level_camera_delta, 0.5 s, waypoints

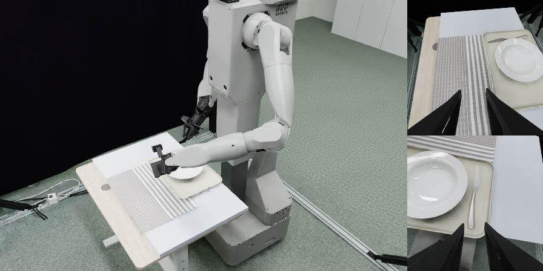R -98 1186 1718, -51 75 -43, -69 -5 72, 32. L -208 1096 1319, -34 70 62, 88 0 47, 39. Base. Camera 1298, 0 56 83, 100 0 0

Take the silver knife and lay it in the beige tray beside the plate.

done
